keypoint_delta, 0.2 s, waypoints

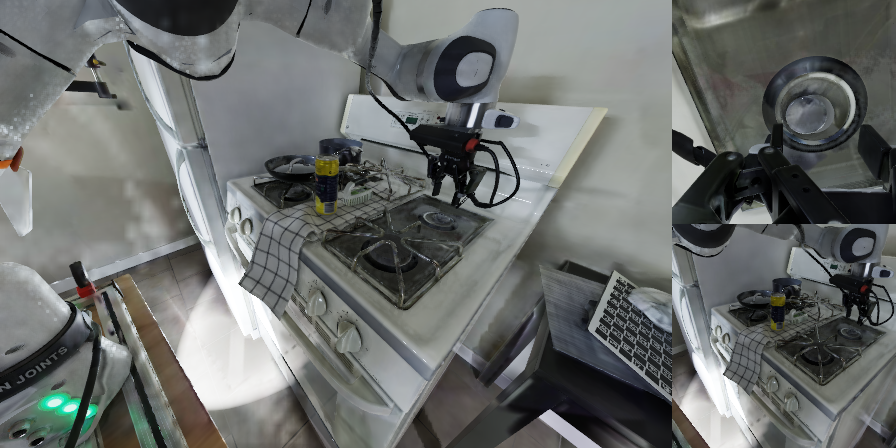R 293 223 508, 8 100 4, -44 0 90, 58. Camera 282, 2 53 85, 100 -4 0

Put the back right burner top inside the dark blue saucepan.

R502509500498500504502500496
